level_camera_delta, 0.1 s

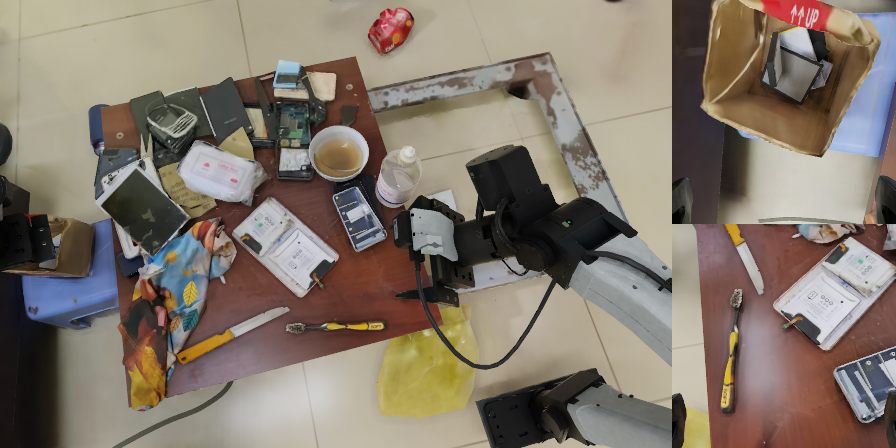R 101 597 148, -73 68 -5, -4 2 100, 98. L -473 629 162, -23 97 8, 93 20 32, 89. Camera 768, 1 95 32, 100 -1 0

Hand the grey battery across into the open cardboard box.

R500500500500500500501 L506494500501499501508
